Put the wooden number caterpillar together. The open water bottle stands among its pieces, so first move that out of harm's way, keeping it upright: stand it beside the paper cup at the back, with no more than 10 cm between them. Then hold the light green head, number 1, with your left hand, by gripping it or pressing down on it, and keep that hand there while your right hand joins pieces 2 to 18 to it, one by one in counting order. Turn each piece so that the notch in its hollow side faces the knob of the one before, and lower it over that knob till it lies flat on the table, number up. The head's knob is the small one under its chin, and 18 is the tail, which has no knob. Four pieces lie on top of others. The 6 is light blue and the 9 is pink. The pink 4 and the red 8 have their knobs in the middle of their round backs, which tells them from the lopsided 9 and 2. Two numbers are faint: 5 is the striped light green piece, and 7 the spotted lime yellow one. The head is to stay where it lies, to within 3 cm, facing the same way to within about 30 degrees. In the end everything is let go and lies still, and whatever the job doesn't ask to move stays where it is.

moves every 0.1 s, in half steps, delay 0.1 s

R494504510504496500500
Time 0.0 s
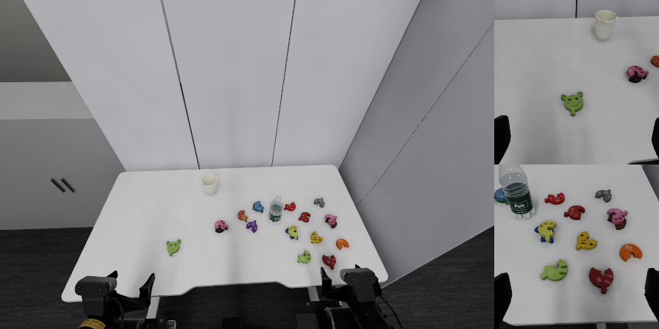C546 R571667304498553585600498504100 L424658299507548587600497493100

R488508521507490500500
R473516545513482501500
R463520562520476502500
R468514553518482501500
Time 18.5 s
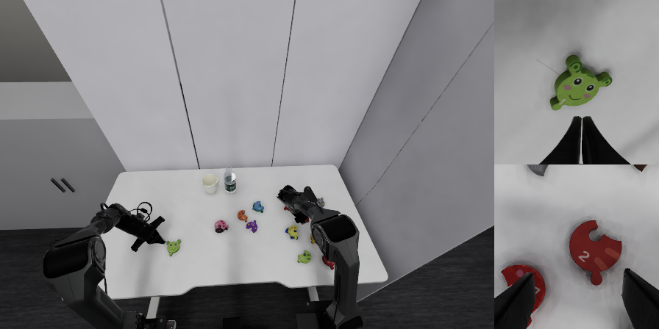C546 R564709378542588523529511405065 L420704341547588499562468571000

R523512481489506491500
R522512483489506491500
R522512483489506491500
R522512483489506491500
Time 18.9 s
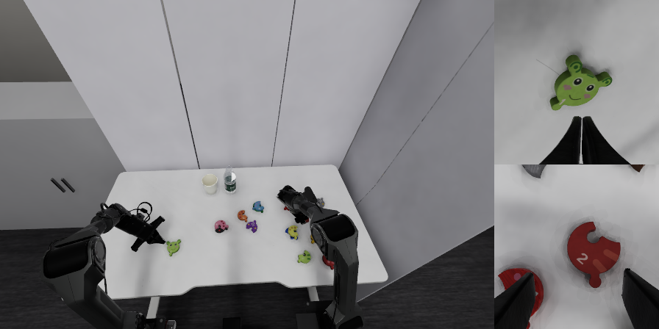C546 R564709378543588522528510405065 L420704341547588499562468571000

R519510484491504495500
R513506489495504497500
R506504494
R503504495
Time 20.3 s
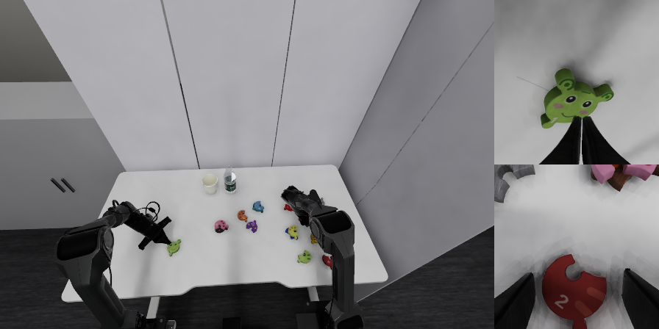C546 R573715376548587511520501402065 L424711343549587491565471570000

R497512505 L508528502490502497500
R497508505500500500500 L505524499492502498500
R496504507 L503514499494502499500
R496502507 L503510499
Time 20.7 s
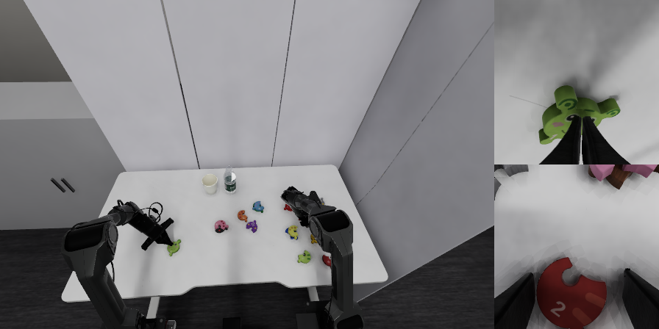C546 R573718376549587509519500402065 L425715344551585485565473571000

R496498507 L503510499
R496498507 L503510499
R496498507502500501492 L501510498
R497498505502500501492 L501510498
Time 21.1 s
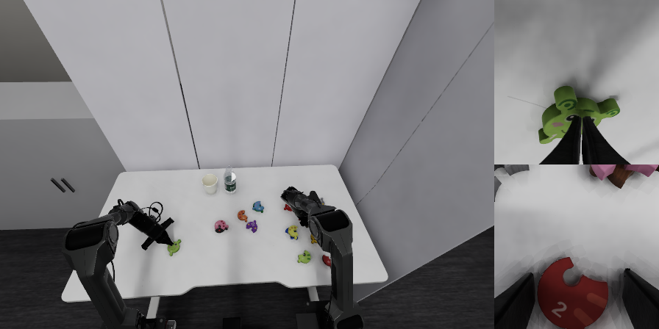C546 R573718376549587509519500402063 L425716344551584484565474571000

R498498503502500501485 L501510498
R497500501502500501485 L501510498
R497500501500500500485 L501508498
R497500501500500500485 L501508498
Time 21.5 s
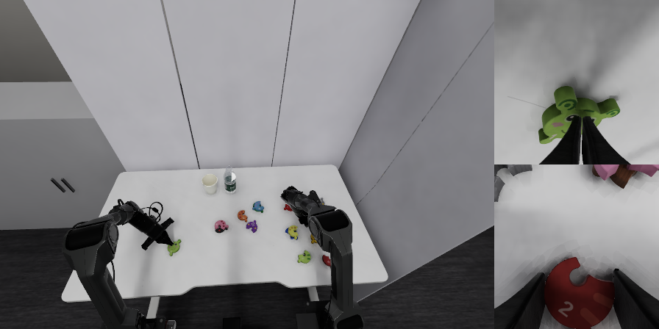C546 R573718377549587509518500402049 L425716344551584484565474571000

R499500502500500500492 L501508498
R500500500500500500492 L501508498
R500492500502500501492 L501508498
R500484500 L501508498
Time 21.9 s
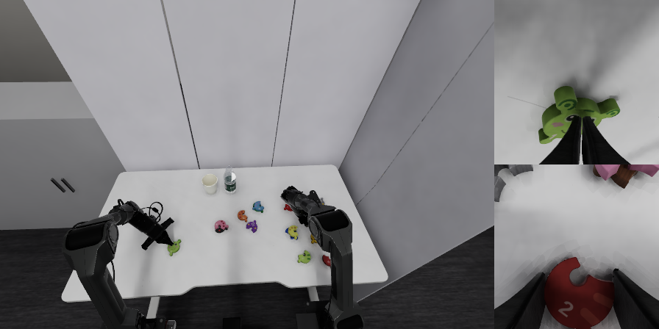C546 R573718377549587509518500402048 L425716344551584484565474571000

R500486500503500502490 L501508498
R500480500 L501508498
R499478497505500503490 L501508498
R499476497 L501508498
R500478496503500502490 L501508498
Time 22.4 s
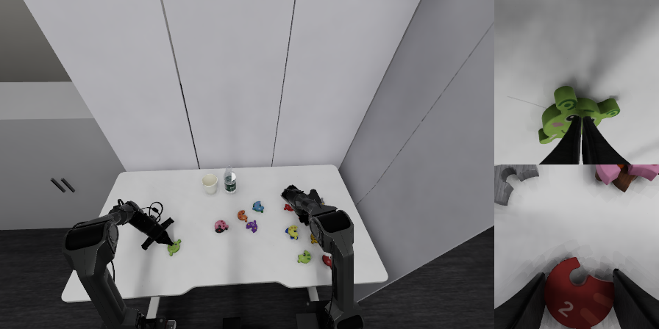C546 R573715377548587512518503402048 L425716344551584484565474571000

R500480496503500502490 L501508498
R501486494 L501508498
R501492491 L501508498
R501496491 L501508498
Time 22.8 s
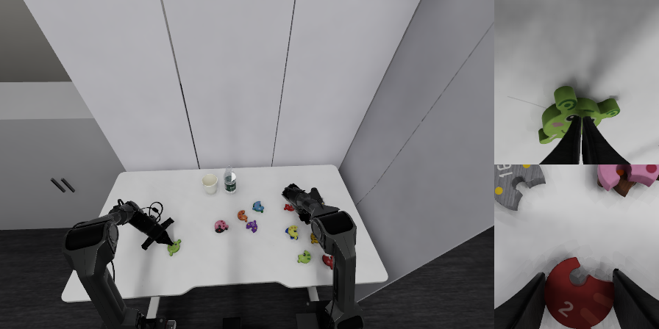C546 R573713378548587514518505402048 L425716344551584484565474571000

R501496491 L501508498
R500496493 L501508498
R501496494 L501508498
R500498496 L501508498
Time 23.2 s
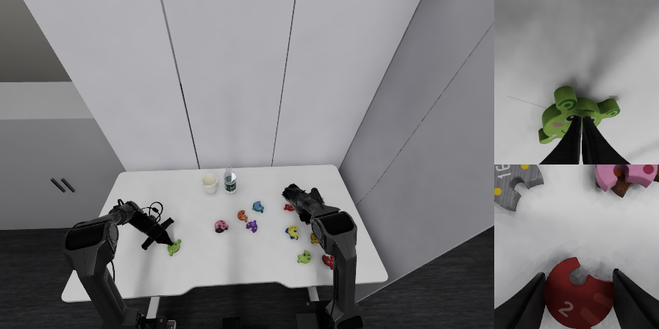C546 R573712377548587514518505402048 L425716344551584484565474571000

L501508498
L501508498
L501508498
L501508498
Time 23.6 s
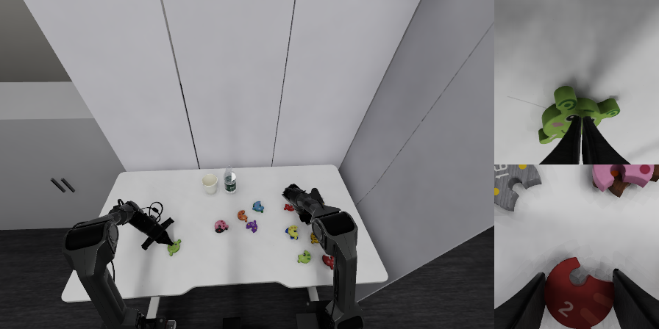C546 R573712377547587513518505402048 L425716344551584484565474571000

L501508498
R489494496500494500490 L501508498
R476486493500488500490 L501508498
R453478486497476501490 L501508498
R430472481495466501490 L501508498
R414478476490458501490 L501508498
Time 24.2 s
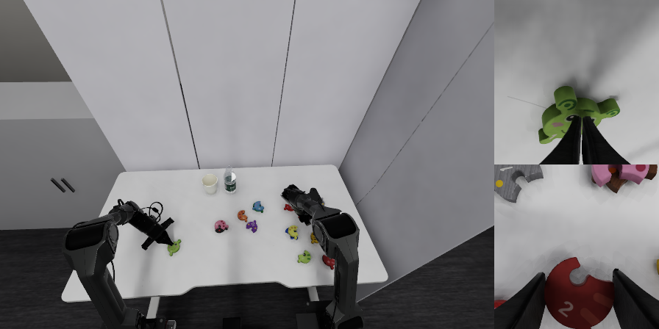C546 R571710376547587515522505403048 L425716344551584484565474571000

R410484474488456500490 L501508498
R433492476489466498490 L501508498
R434498474489466498490 L501508498
R429500471488464497490 L501508498
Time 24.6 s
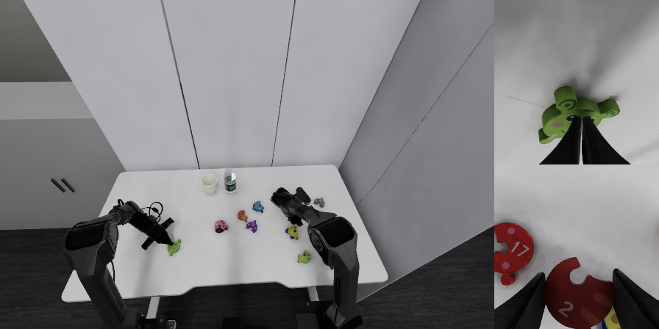C546 R556707372541589522544501410048 L425716344551584484565474571000

R441500478488468497490 L501508498
R433500476488466497490 L501508498
R427500475489464498490 L501508498
R438498479492470498490 L501508498
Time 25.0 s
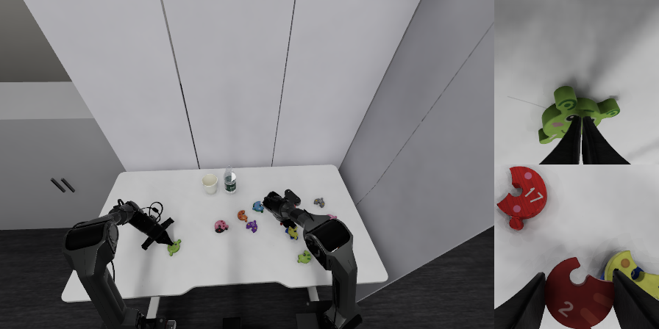C546 R545708368537590523560496420048 L425716344551584484565474571000

R431496480492466498490 L501508498
R425496478492464498490 L501508498
R433494483494468499490 L501508498
R427496482493466500490 L501508498
